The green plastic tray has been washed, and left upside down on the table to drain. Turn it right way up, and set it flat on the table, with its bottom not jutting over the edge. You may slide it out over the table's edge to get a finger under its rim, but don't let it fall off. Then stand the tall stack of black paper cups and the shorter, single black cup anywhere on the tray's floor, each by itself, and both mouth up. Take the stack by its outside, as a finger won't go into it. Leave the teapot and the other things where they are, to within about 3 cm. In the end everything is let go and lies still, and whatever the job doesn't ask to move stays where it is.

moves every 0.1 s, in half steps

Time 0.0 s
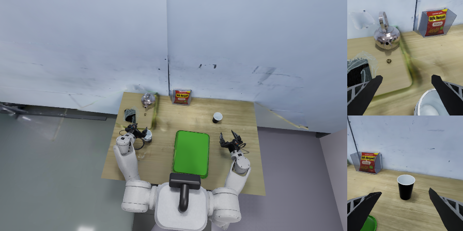C565 R600787355485529595599498516082e572780224 L448791368529561574594497466083e452781250

R471506498495490495500
R443512496488480489500
R429514495486474488500
R429514495488474487500
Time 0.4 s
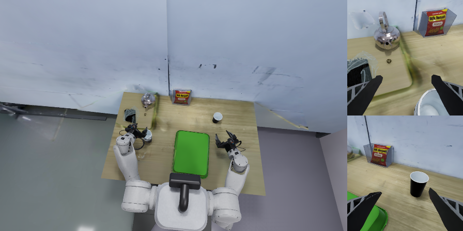C565 R591789355477536590596494527082e575779223 L448791368529561574594497466083e452781250

R429516495488474487500
R427516496486474488500
R429512497486474486500
R429510497488474485500
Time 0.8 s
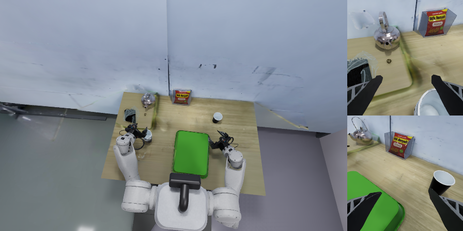C565 R575793353464549579587488547082e583777225 L448791368529561574594497466083e452781250

R429512495488474487500
R429512495488474487500
R429512497488474487500
R429512497488474487500
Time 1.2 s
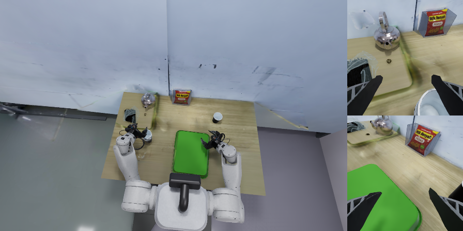C565 R562796352456558569578486561082e590776230 L448791368529561574594497466083e452781250

R431512497488474487500
R431512495488474487500
R431512495488476487500
R431514497488476487500
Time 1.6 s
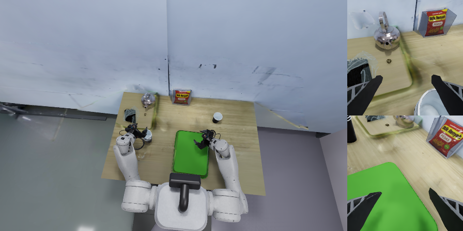C565 R546799351450569553562486577082e595774242 L448791368529561574594497466083e452781250

R431514497488474485500
R431512497488474485500
R431512497488474487500
R431514497486474488500
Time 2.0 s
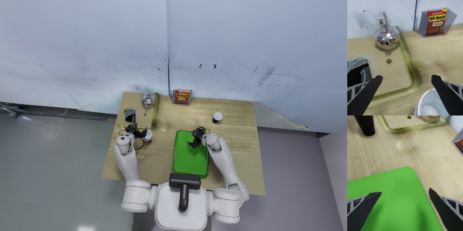C565 R534802350449577538548488587082e597772254 L448791368529561574594497466083e452781250

R433518499486476488500
R431518499488476487500
R433524497490476487500
R439522498490478489500
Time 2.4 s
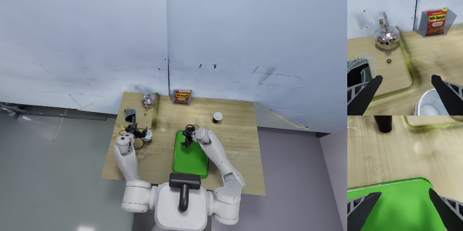C565 R518807349451585520529494595082e593769270 L448791368529561574594497466083e452781250

R462516499493486493500
R470512500495490495500
R469516498495490495500
R469514498495490495500
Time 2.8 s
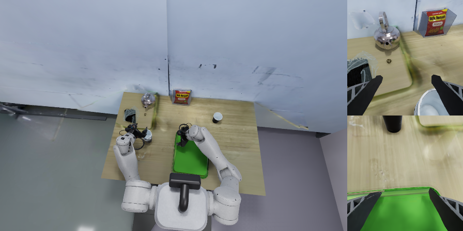C565 R511810349453588513521497598082e588767277 L448791368529561574594497466083e452781250

R478512499495492495500e494484529
R482510500497494496500e497484525
R490508501497496496500
R488508498497496496500
